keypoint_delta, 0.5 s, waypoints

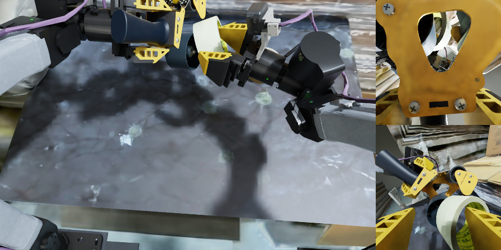R 28 424 352, -88 -6 48, 45 24 86, 76. L -62 386 355, 99 11 -4, 10 -67 73, 60. Camera 663, -5 92 40, 100 5 0

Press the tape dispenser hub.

R503518507494520482493513495 L500500500496526472504474528
